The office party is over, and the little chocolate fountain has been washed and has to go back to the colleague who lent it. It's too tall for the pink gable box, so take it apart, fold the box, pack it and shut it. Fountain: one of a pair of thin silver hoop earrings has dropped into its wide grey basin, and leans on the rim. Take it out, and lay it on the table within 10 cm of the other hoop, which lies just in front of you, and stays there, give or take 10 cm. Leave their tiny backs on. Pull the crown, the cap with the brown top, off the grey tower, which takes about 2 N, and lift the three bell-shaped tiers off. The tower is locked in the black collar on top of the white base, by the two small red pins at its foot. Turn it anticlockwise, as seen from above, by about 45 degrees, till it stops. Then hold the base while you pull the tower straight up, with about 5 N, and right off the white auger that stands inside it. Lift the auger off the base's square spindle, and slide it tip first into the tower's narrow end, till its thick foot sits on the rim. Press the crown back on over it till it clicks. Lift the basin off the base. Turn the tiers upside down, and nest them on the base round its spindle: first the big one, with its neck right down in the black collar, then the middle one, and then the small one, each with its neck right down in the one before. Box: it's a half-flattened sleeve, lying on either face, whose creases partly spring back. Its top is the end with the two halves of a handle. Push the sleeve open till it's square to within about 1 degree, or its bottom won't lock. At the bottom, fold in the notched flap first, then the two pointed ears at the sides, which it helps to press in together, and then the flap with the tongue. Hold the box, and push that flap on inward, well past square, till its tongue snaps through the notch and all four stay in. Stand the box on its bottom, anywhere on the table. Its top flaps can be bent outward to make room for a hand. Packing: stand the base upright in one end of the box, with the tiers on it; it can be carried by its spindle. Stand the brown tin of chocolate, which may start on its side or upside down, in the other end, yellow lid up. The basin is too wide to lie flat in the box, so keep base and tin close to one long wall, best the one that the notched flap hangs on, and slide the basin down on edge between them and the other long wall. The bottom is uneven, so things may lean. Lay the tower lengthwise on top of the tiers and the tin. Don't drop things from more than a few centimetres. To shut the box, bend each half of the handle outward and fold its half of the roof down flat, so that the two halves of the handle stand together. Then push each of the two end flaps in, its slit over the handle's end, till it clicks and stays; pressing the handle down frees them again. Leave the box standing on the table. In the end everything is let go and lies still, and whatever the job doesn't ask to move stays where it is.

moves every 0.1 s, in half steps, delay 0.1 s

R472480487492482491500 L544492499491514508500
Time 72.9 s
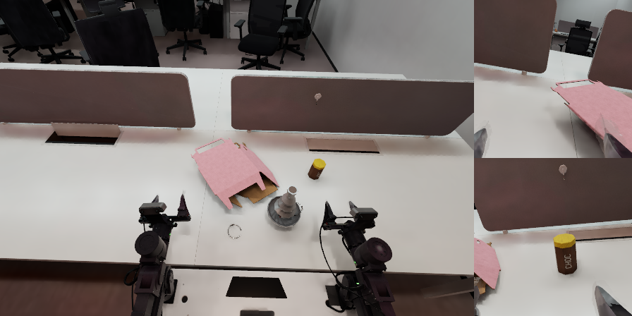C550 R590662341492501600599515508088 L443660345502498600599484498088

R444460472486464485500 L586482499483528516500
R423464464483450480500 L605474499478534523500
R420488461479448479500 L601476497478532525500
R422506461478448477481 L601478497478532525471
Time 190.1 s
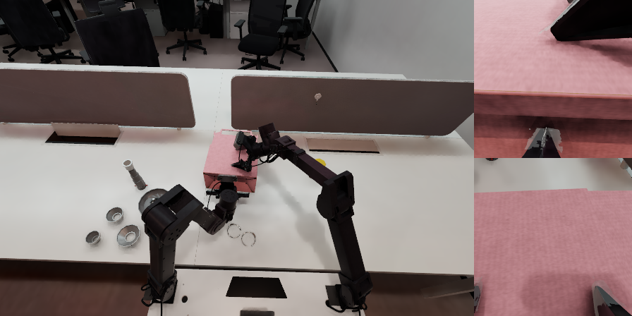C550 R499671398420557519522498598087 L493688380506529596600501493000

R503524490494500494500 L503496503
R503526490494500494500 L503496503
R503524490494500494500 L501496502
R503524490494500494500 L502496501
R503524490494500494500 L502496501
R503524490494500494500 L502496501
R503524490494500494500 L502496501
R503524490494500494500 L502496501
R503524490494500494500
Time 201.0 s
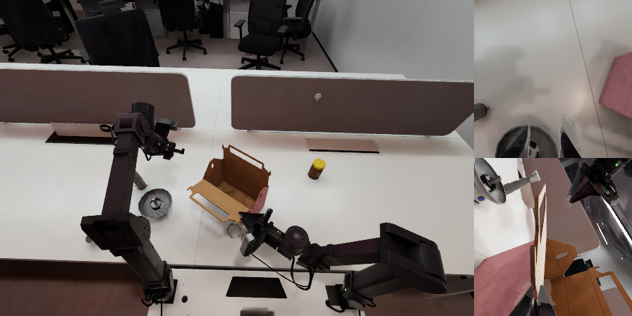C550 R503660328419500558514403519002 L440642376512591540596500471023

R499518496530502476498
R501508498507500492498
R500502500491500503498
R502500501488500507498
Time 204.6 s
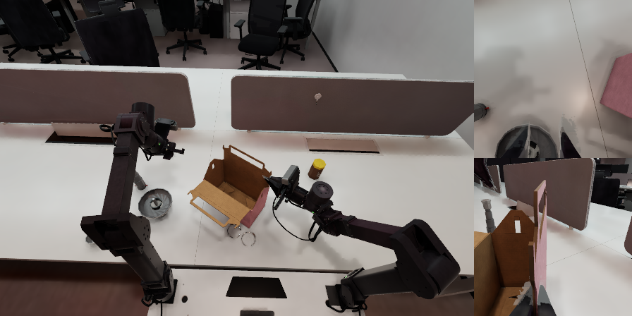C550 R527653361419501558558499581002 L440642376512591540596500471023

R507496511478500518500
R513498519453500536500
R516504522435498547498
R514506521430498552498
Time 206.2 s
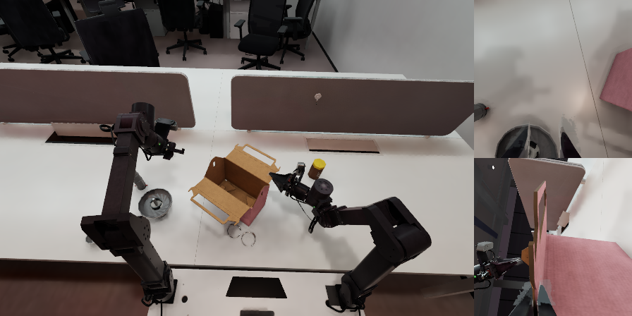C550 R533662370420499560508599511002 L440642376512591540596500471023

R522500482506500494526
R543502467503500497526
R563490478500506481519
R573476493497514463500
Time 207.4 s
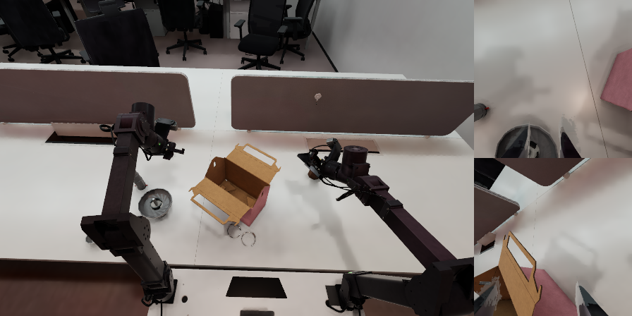C550 R566646379453554570574567497069 L440642376512591540596500471023

R600562537452478410500
R600560537452470418500
R595560537451462428500
R593558537451460435500
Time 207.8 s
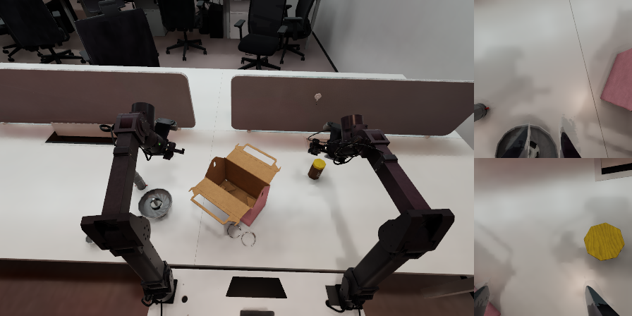C550 R584655391483588545598520498073 L440642376512591540596500471023

R569572534454466452500
R549586532457474468500
R524560510471486485500
R512524489485494495500
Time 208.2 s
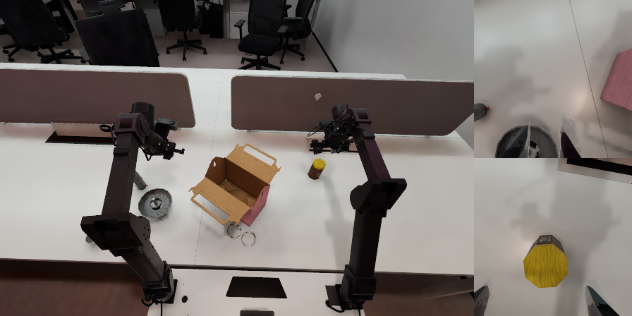C550 R594669399498598521599499513073 L440642376512591540596500471023

R505494485
R501494490
R501494490
R501494490
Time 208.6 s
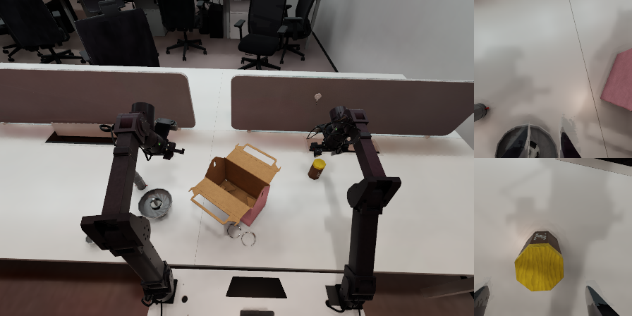C550 R595669399498598520599499514073 L440642376512591540596500471023

R501496490
R500496494
hold
hold
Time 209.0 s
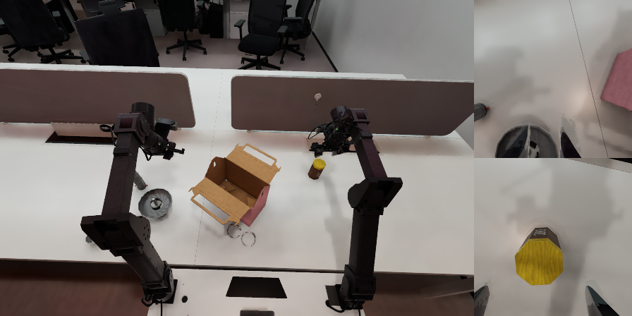C550 R595668398498598520599499514073 L440642376512591540596500471023

hold
hold
R499532502490496499500
R499564504478490497500
R499576504477490499500
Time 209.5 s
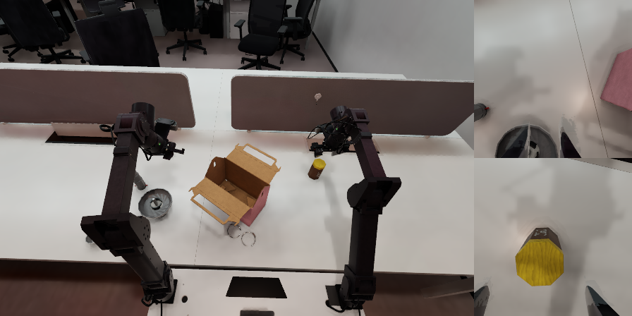C550 R595674399498599513599500517073 L440642376512591540596500471023

R499566498484494499500
R498544501
R498542508
R499520510
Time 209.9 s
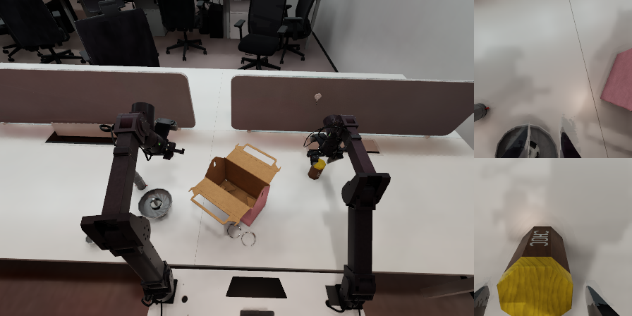C550 R595684398498600507598501519073 L440642376512591540596500471023

R498504508
R499498504504500499467
R498498501502500499467
R498498501502500501479
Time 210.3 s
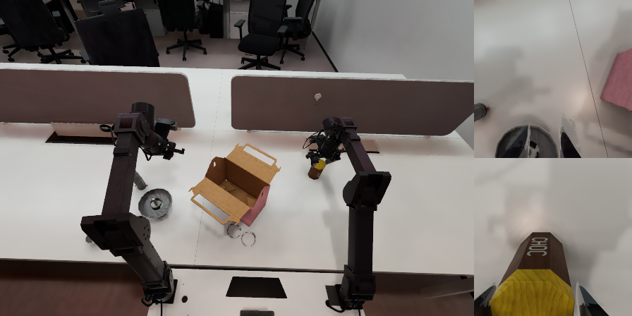C550 R594684399497600509598501519052 L440642376512591540596500471023

R499498502500500500488
R500498500500500500488
R500500500500500500488
hold
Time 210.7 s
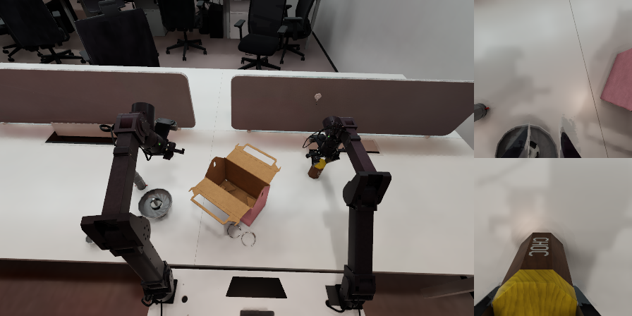C550 R594684399497600509598501519052 L440642376512591540596500471023

hold
hold
R499478496
R497454489
R474428475508490500490
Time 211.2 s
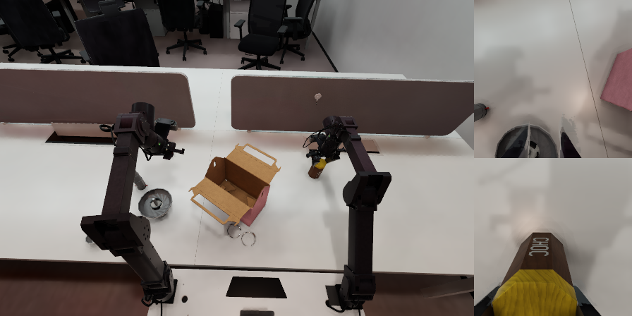C550 R594678398497599510598501519052 L440642376512591540596500471023

R451418462513482500490
R433404459518476501490
R431400464525476501490
R434406463524476503490
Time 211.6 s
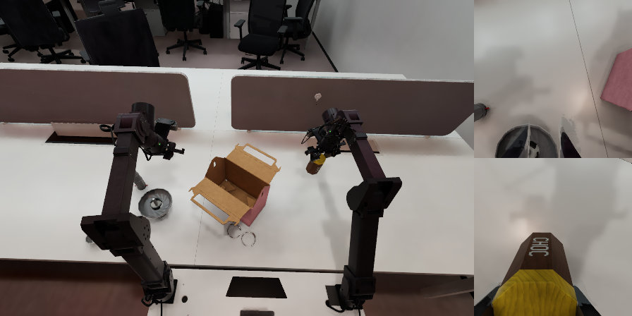C550 R582661390495598521594498533052 L440642376512591540596500471023

R433406465524476503490
R428414455522474505490
R425424444517474505490
R424442429511474505490
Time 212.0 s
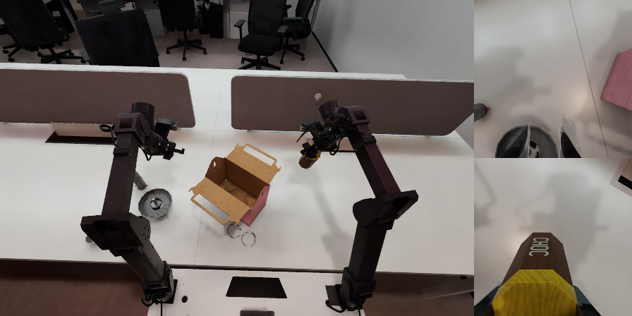C550 R568645381488594532588495547052 L440642376512591540596500471023

R423458418506476506490
R422464413505476506490
R421462415506476508490
R421462415506478508490
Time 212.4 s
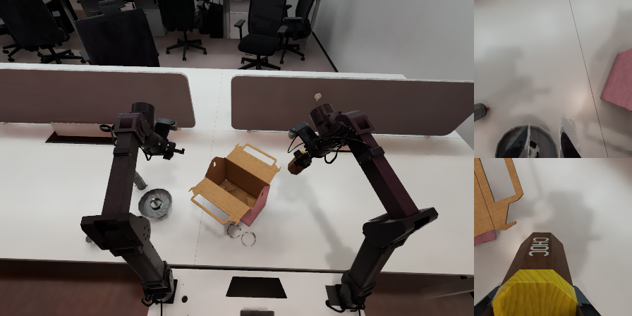C550 R553637364480592533579495562052 L440642376512591540596500471023

R422464413506478508490
R424466414508480509490
R425466416510480509490
R413468442512482510490
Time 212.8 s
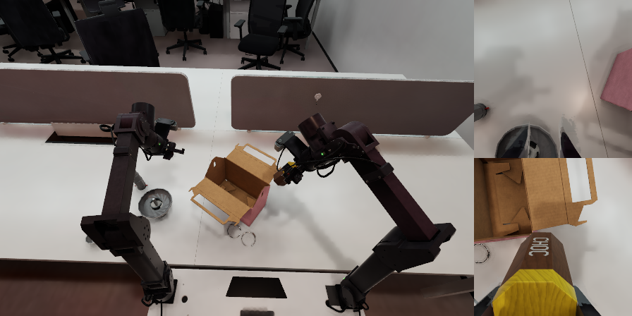C550 R540631348471590533569496572052 L440642376512591540596500471023

R400470465511482512490
R394484518510488509490
R395498558508492507490
R434506551505498504490
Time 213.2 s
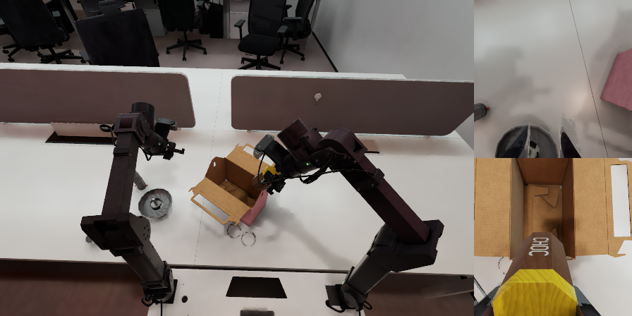C550 R521628348462586534562496579052 L440642376512591540596500471023

R475502522
R497492503
R497492503
R497494503
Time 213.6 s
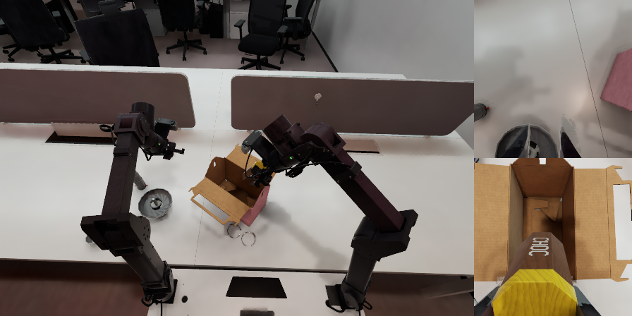C550 R518629350462586534561496579052 L440642376512591540596500471023

R497494503
R497498503
R497498503
R497498503
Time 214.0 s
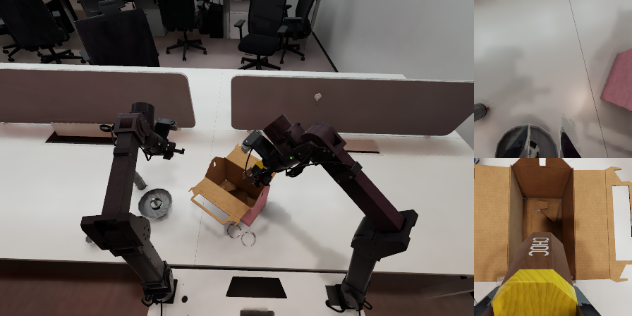C550 R517629351462586535562495579052 L440642376512591540596500471023

hold
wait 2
R493536504492500491490 L492518472502466488500
R486574506483500480490 L485534445504430474500
R484604505474500475490 L478538435508408467500
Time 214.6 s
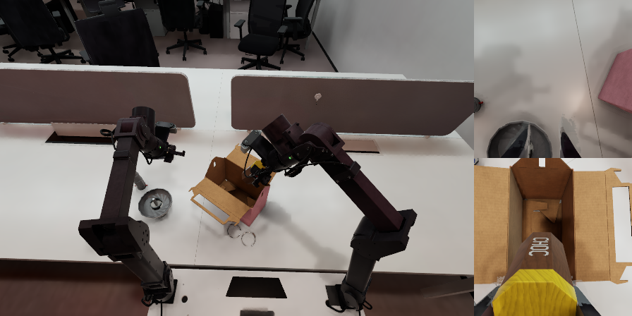C550 R516633352465588532561495579052 L440647370511590541599493489023

R489610501470500474490 L474536440511402466500
R501602498468500482490 L474538442512402462500
R507602496463498484490 L474538440514402460500
R506596495466498488490 L475538438515402459500
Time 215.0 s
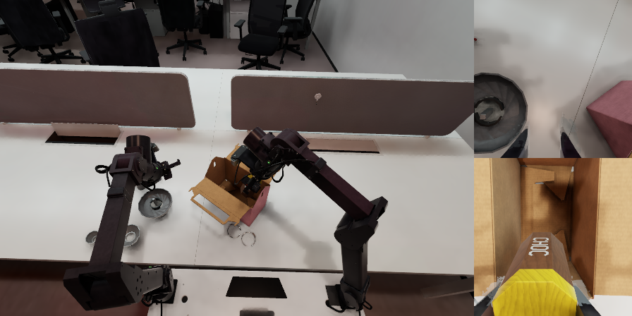C550 R515653353477596515561502579052 L436655357503586551585471545023

R500590492472498487490 L473540437517402459500
R495580490479498487490 L472542435517404457512
R492576493481500486490 L472544433520406456512
R494562494485500489490 L471546431522406455508
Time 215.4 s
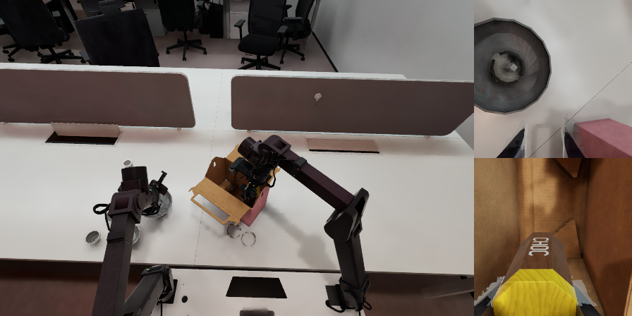C550 R514668353485599502561507579052 L432664343493581558536448578034

R496548493488500490490 L472548429523408453500
R498536493492500493490 L477566445518428462500
R498538493490500491490 L485584460513448472500
R502528492492500493490 L491554483507472485500
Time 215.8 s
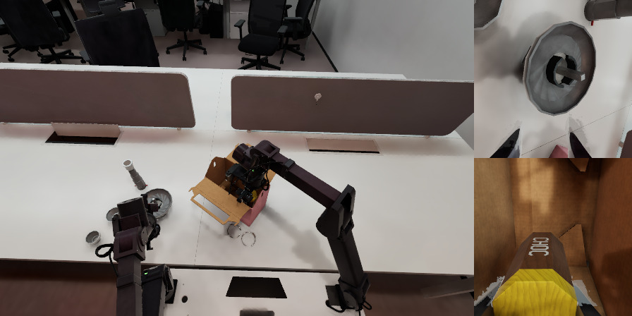C550 R513676353489599498561508579052 L428677330484577561485437576035

R505514491494502494490 L494514498506488495500
R507502492 L494494506504496499500
R507502492 L497498503
R507504490
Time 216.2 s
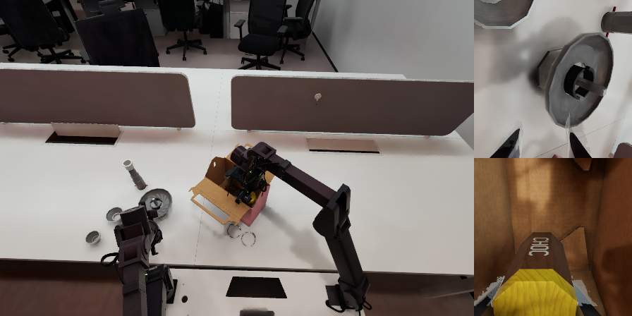C550 R512677353490599498561508579052 L428679330483577562479436574035

R507504490
R506504494
R504504495
hold
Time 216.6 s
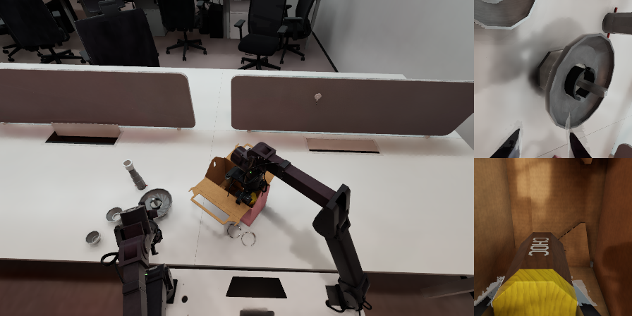C550 R513678352492600496561508578052 L428679330483577562479436574035

hold
hold
hold
R500500500500500500514 L492524520
R500500500500500500508 L486546540500502500500
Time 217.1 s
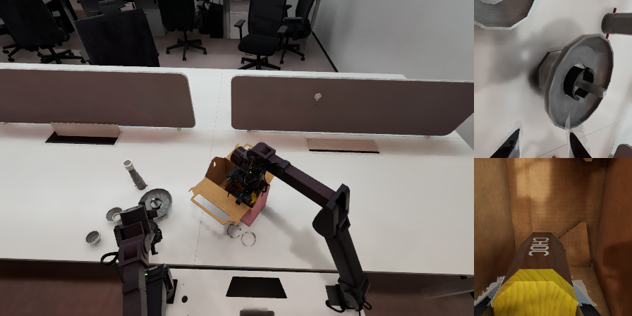C550 R513678352492600496562508578054 L427680331482577562479436574035

R502484501500500500505 L485550541
R504468501 L488536538
R505452506508500502500 L493528531
R508448507513500504500 L494528527
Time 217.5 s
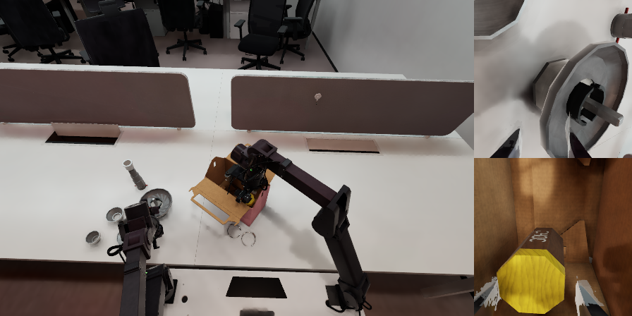C550 R513672352491600498561508579060 L424689339483578561479437575035

R509434511524500510500 L497516516
R508416515535500515500 L500506506
R508408509533500521500 L502502501502502501464
R510408503526500525500 L501504498500500500464
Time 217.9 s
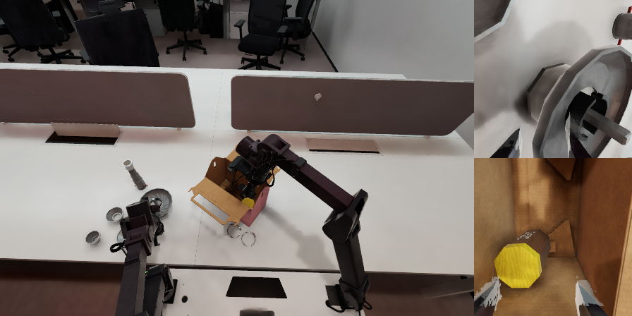C550 R515659353483598513561500579060 L424690340483577562479436574023

R518412495521500527500 L502504499500500500477
R524414489518500529500 L502502499500500500494
R536424479520500529500 L501502498500500500494
R546432474522498530500 L501502498500500500494
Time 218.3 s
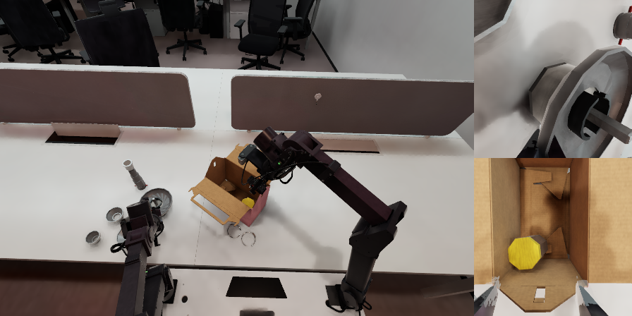C550 R520643349467591525562501578060 L424691340483577562479436574006

R555442471523498528500
R557450471523498528500
R560458468523496526500
R560458468523496526500
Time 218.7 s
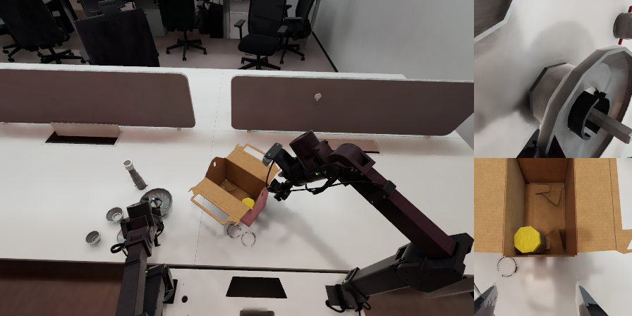C550 R533634342453581535562502579060 L424691340483577562479436574006

R534470483516496517500
R506486500508498509500
R491500508
R493500508
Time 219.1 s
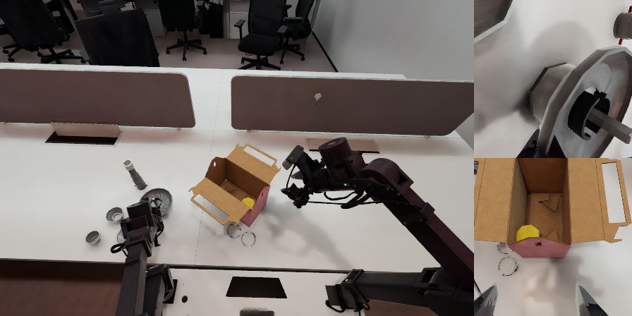C550 R538630339447575539561501579060 L424691340483577562479436574006

R494498506
R494498506
R496498505
R497500503
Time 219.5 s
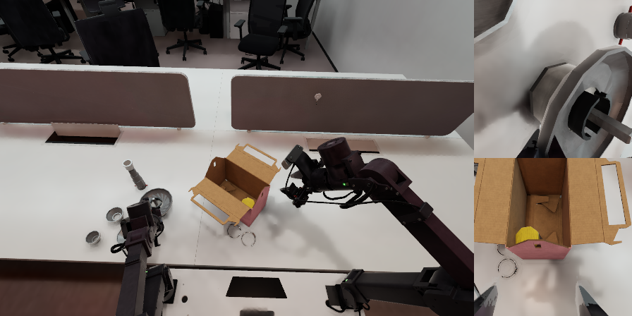C550 R538630339447575540561501579060 L424691340483577562479436574006

hold
hold
hold
hold
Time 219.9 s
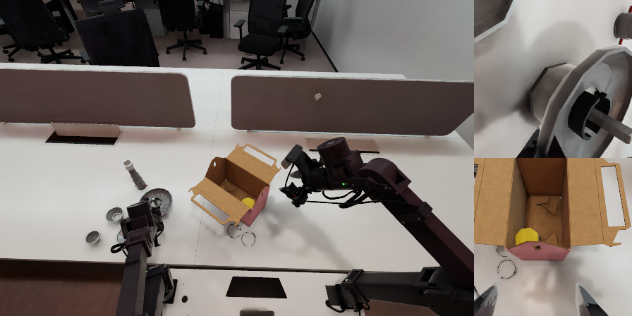C550 R537630340447574540561501579060 L424691340483577562479436574006

L500486500
L500472500
L499456502
L499450502
L499440502
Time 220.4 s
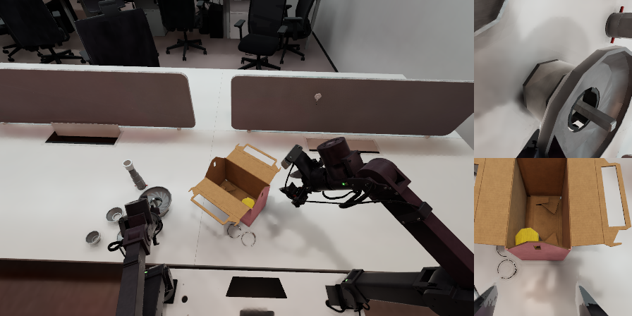C550 R537630340447574540561501579060 L424683340483577562479436574006

L500432500
L510410503500502500494
L521394506499504502494
L533392510496532520494
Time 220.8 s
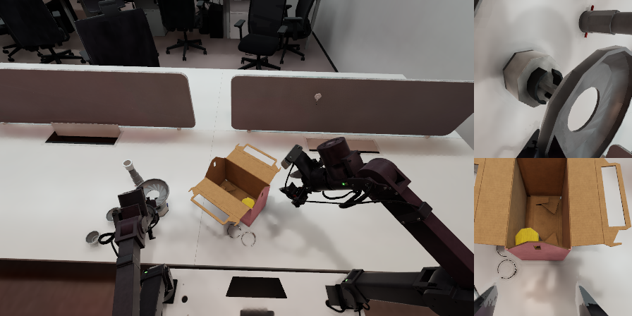C550 R537630340447574540561501579060 L427665342484576563485435575006

L539400510492560539494
L543410511490582553494
L540414512490590560494
L542422513491594562494
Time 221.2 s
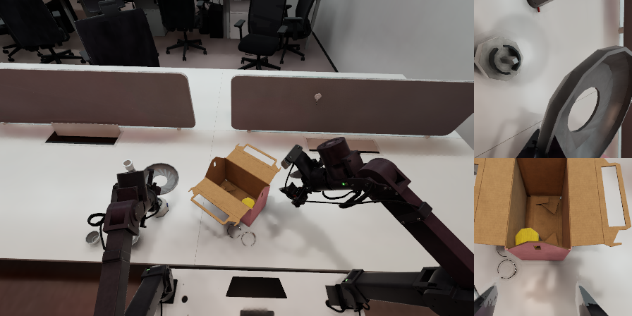C550 R537630340447574540561501579060 L434649344491576565533441573006

L548428513494594561494
L564448517498596562494
L575464523502596561494
L581476529504594562494
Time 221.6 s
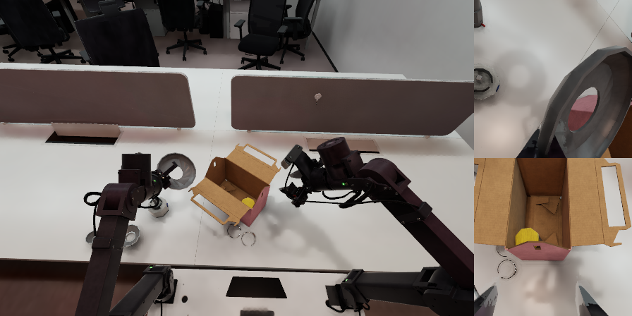C550 R537630340447574540561501579060 L446639348503576565587465536006

L584478532508592563494
L586478533512592562494
L586476535517592562494
L585474536522592559494
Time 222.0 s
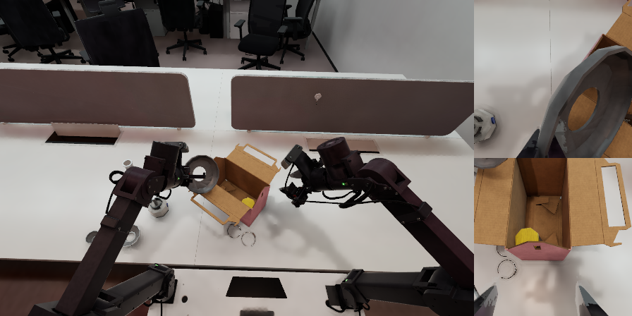C550 R537630340447574540561501579060 L465636354514576563595506471006

L587474537524592560494
L589474538526592558494
L589474538527592556494
L589472536529592557494
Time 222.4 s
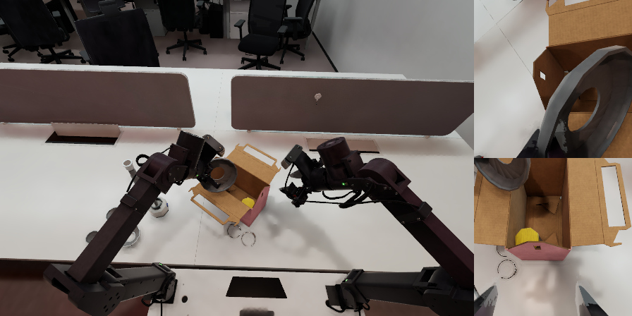C550 R537630340447574540561501579060 L480634359523575562562538431006

L592472534531594556494
L592474534534594554494
L592476534536594553494
L589480531537596551494
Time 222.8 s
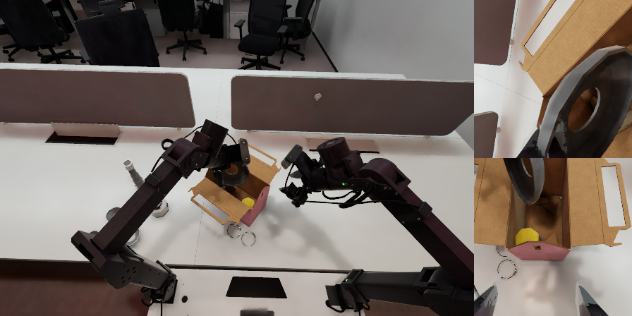C550 R537630340447574540561501579060 L496631366532575559498562422006

L585484528537596549494
L552488516526562531494
L522492503513528512494
L504488499506508502495
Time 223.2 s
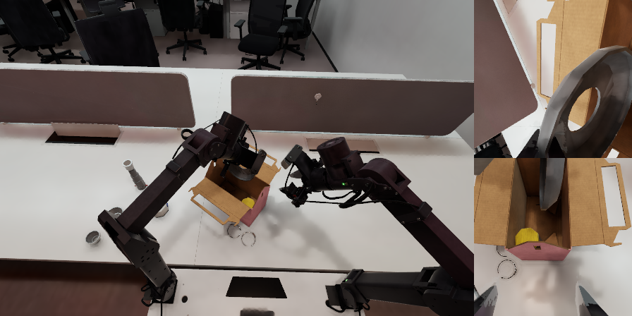C550 R537630340447574540561501579060 L506631369539574555454567441006

L504488499
L504490499
L502492499
L502492501
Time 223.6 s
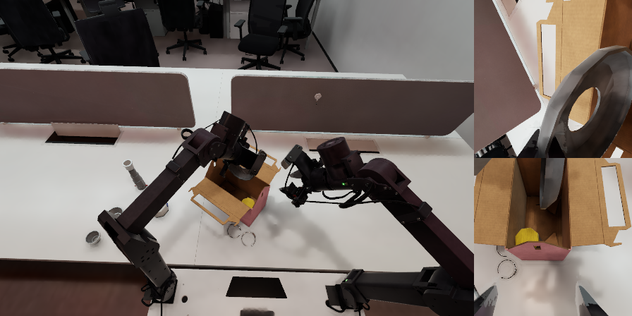C550 R537630340447574540561501579060 L507630369539574555454567442006

L502492501
L502496501
hold
hold
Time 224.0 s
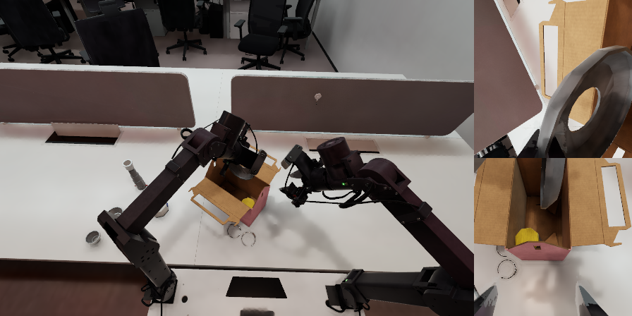C550 R537630340447574540561501579060 L507629369540573555454568443006

L504530499499500496495
L507562498498500493495
L510582501495500496494
L513580506
L512580510496498501495
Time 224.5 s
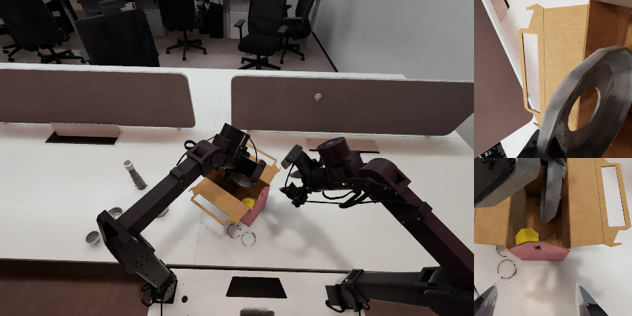C550 R537630340447574540561501579060 L509646368541575552454566441006

L512582510495498503495
L511580512489498507495
L508580509484498510495
L506566508482498511495
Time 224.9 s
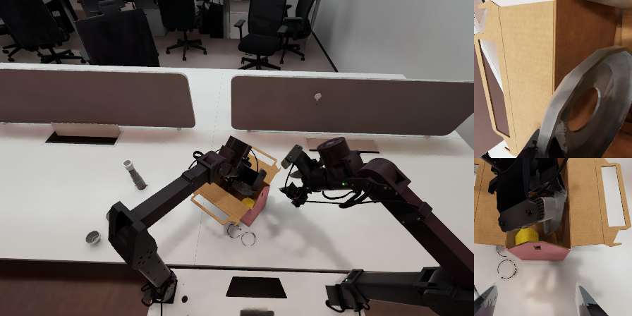C550 R537630340447574540561501579060 L510659370538579548452561437006

L505556506481498513495
L501546502481498513495
L498540499484498512495
L497526497489500507495
